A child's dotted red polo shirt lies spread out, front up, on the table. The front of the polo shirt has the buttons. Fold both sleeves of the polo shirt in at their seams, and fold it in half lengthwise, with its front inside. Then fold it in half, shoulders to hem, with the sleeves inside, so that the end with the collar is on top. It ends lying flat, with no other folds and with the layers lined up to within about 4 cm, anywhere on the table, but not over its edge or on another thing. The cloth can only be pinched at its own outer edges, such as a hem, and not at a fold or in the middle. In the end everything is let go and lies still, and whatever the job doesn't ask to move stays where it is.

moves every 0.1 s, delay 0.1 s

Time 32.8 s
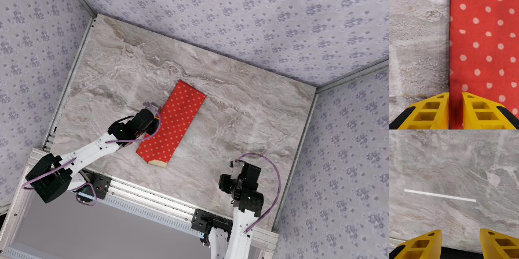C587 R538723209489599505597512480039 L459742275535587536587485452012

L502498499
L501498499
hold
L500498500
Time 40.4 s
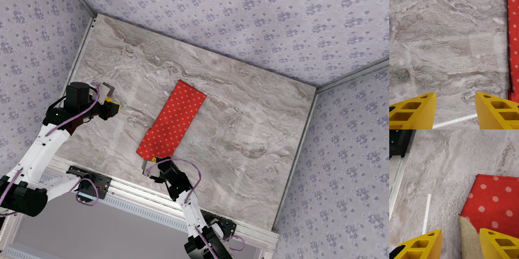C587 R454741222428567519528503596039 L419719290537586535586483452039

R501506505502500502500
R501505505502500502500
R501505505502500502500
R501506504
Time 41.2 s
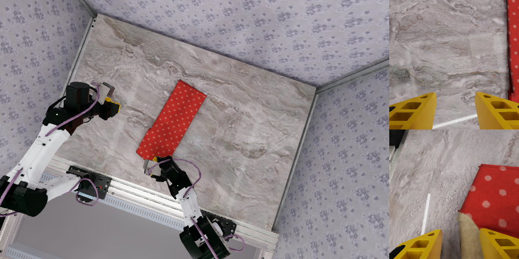C587 R454747222428566518527503596039 L419719290537586535586483452039

R502498504
R502499503
R502499503
R502499502
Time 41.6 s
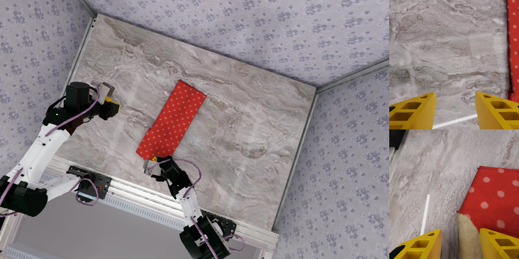C587 R454746223427566519527502596039 L419719290537586535586483452039

hold
hold
hold
R500500500500500500461
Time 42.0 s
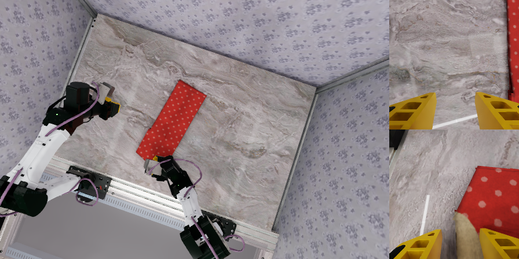C587 R454746223427565519527502596039 L419719290537586535586483452039

R500500501500500500461
R500500500500500500482
R500500500500500500489
R500500500500500500489
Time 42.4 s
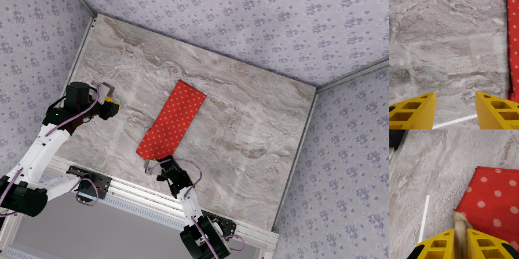C587 R454746223427565519527502596012 L419719290537586535586483452039

R500500500500500500489
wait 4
R500491501
R500481501500500502490
R502467503500501504490
R502453506500501506490
R504439512500502507490
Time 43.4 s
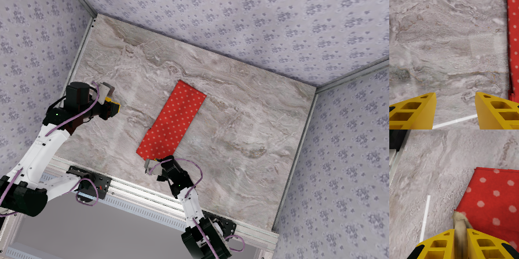C587 R455744223426564519528503596012 L419719290537586535586483452039

R505432516500502508490
R509430522499502508490
R513431523497503508490
R517436527495503507490
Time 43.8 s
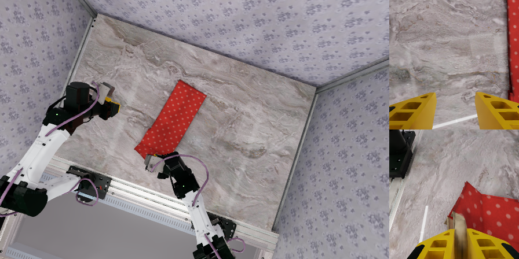C587 R457726231422557524531503595012 L419719290537586535586483452039

R519439529495503507490
R521445532494502508490
R522451535492502508490
R521466533490501506490
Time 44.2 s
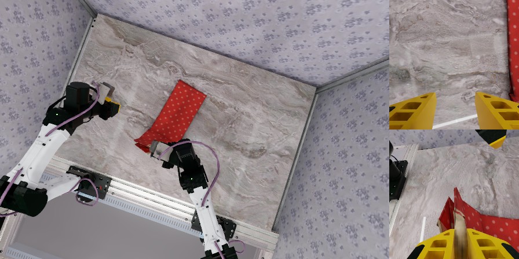C587 R464707245419550529537506593011 L419719290537586535586483452039

R519478529488500505490
R516484523488500504490
R515486524490500504490
R516487527491500504490
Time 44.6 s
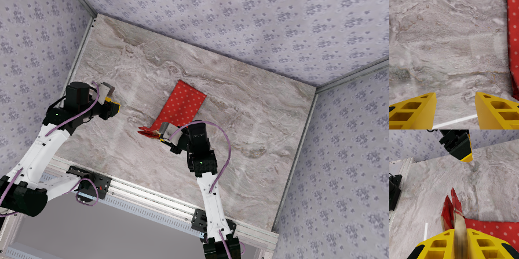C587 R471700258417548529540514591011 L419719290537586535586483452039

R517488528492500504490
R518492530492501503490
R518495529493501503490
R517497529493501502490
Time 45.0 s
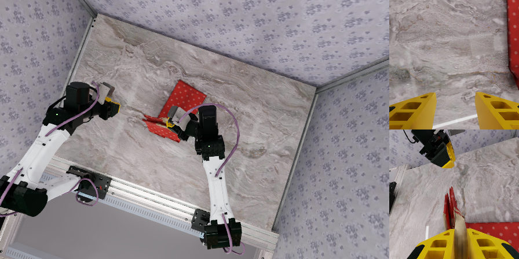C587 R478698271417547530542519589011 L419719290537586535586483452039

R517502529493501502490
R517505529493501502490
R516508527492501503490
R516514526492500503490
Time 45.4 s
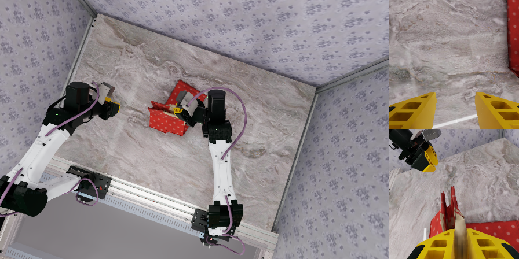C587 R484700283417546531545522587011 L419719290537586535586483452039

R515518525492500503490
R514520523492499502490
R512525520494499501490
R511527518496500500490
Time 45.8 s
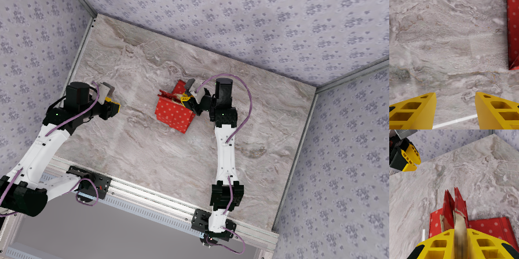C587 R490707295417546531546525585011 L419719290537586535586483452039

R510528515497500500490
R509530514
R508533515
R506525510498500501490
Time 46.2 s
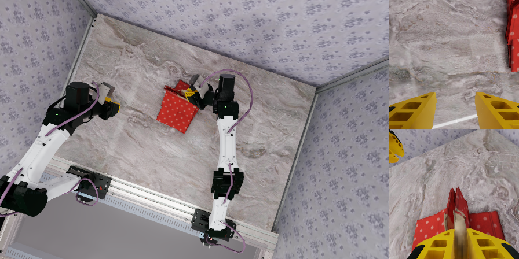C587 R494718301418548531547526584011 L419719290537586535586483452039

R504524508497500502490
R503521508498499502490
R502517509
R501516508
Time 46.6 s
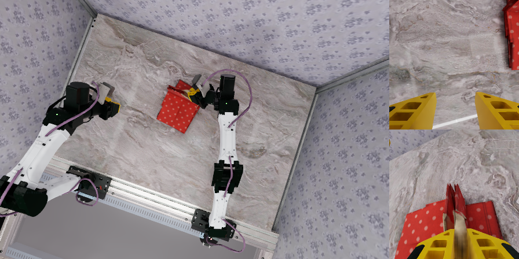C587 R496728304418548530548529583011 L419719290537586535586483452039

R500510503
R499501502
R499497501500499502529
R499497502500500502529
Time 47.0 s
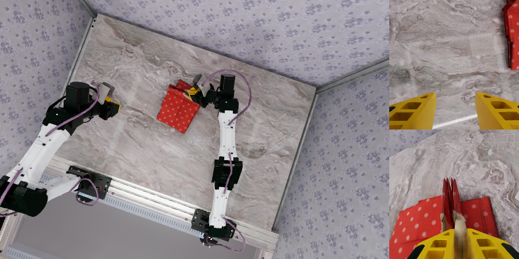C587 R496732305418548530547530583014 L419719290537586535586483452039

R500497503500500501523
R500498504
R501505504503501499500
R501513502505501497500
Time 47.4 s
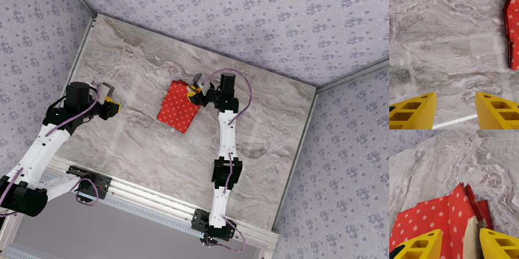C587 R496731306418547531547527584039 L419719290537586535586483452039

R504518505509503493500
R507508513515504490500
R512491526521505488500
R515477534523505487500
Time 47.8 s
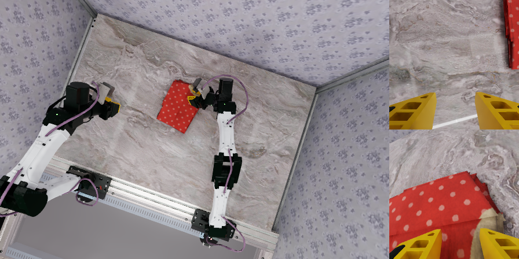C587 R497743305419549533549524584039 L419719290537586535586483452039

R520463520519504489500
R525454505513503492500
R529454486509503494500
R530453474507503495500
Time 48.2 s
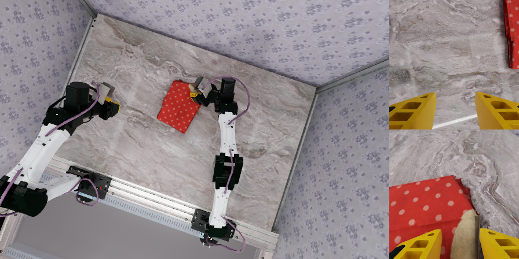C587 R502741309423549540551511585039 L419719290537586535586483452039

R528455467506502496500
R518461479507501496500
R515467476507500497500
R515472471506499498500
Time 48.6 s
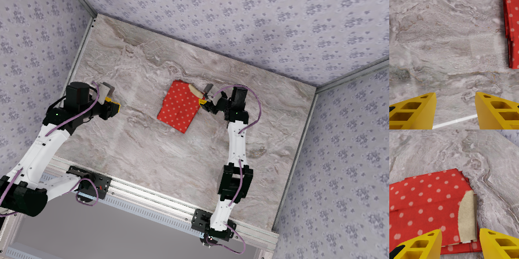C587 R511734300426551543554508584039 L419719290537586535586483452039

R517473462504499499500
R515469473505499499500
R516467472506498499500
R514469466505498500500
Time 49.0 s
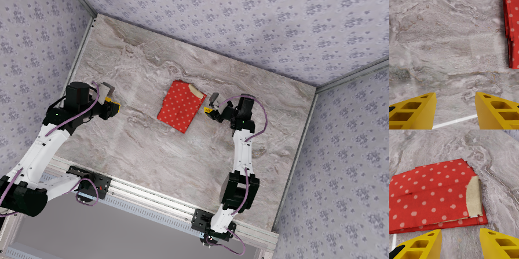C587 R517732291427551544555506583039 L419719290537586535586483452039

R514474456503497500500
R511476464
R512476464
R510478461
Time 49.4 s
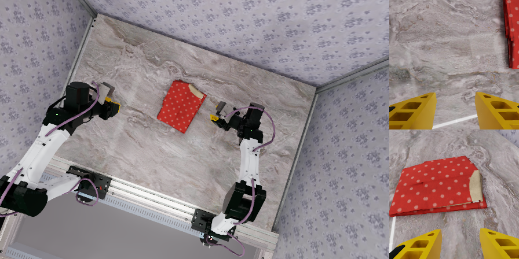C587 R524729282427550546555502584039 L419719290537586535586483452039

R510480456
R510479460
R507480465
R502482468498498502500
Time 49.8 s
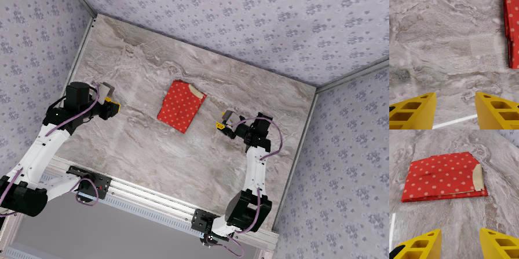C587 R530727274428550547555500584039 L419719290537586535586483452039

R499483471498498503500
R498483474498498503500
R497483477498498503500
R497483478498499502500
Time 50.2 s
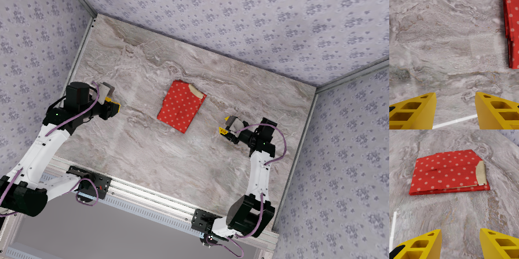C587 R532726269427550547554500584039 L419719290537586535586483452039

R496484478497499502500
R497483478497499503500
R497483480497499503500
R495484482497499503500
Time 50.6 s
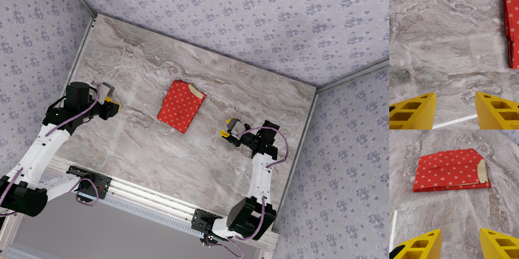C587 R534726266427550547554499584039 L419719290537586535586483452039

R493484484497499503500
R492484486498499503500
R492484486497499503500
R492485487497499503500
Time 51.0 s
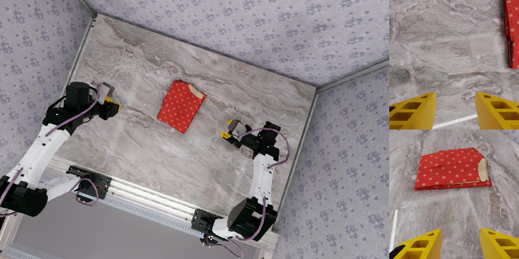C587 R534726265427550546553499585039 L419719290537586535586483452039

R492484487497500503500
R493486489498500503500
R495491492498500502500
R497498495497500502500
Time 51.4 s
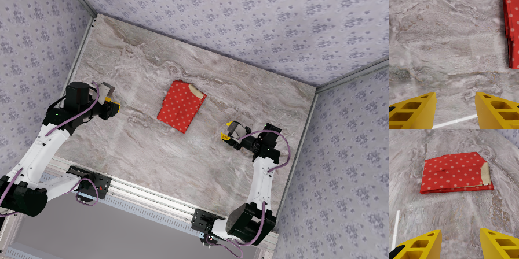C587 R533721263426549546553499585039 L419719290537586535586483452039

R499503497497500501500
R500504499
R500503500
R501503501
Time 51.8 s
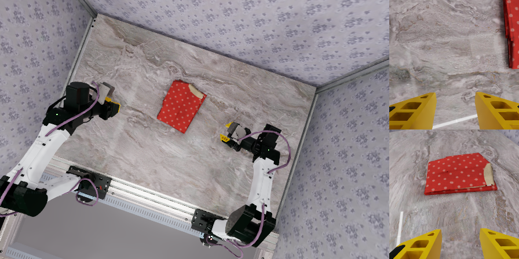C587 R532721262426549545553502585039 L419719290537586535586483452039

R501503501
R501503501
R500503501
R501503501
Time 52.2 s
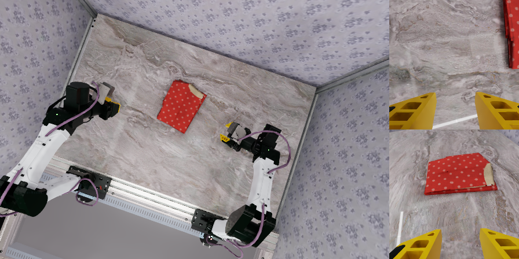C587 R532721262426549545553502585039 L419719290537586535586483452039

R501503501
R501503501
R500503501
R501503501
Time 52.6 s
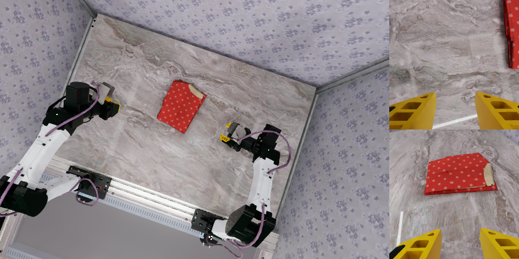C587 R532721262426549545553502585039 L419719290537586535586483452039

R501502501
R500502501
R501502501
R501502501
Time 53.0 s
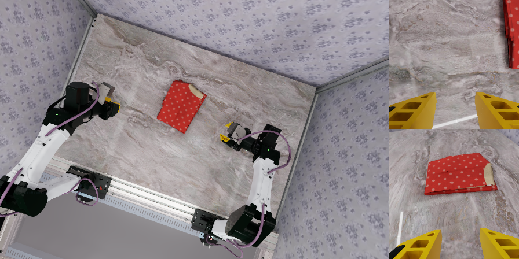C587 R532721262426549545553502585039 L419719290537586535586483452039

R500502501
R500502501
R500502501
R500502501
R500502500
done
